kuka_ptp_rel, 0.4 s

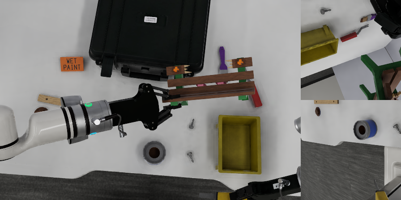R joints 9 91 -96 -76 92 100 -2, 163 -173 187, -28 71 -64, -3 -68 -73, 16. L joints -31 -85 152 86 -10 19 169, 333 -24 240, 35 -89 -31, 90 23 37, 14. Camera 156 3 975, 23 2 -97, 10 -99 0

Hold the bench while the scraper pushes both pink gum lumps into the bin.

R: GRIP(0.0)
L: PTP_REL {A1 -9.76, A2 -9.90, A3 4.44, A4 1.27, A5 -9.98, A6 -18.95, A7 2.84}
L: GRIP(0.0)
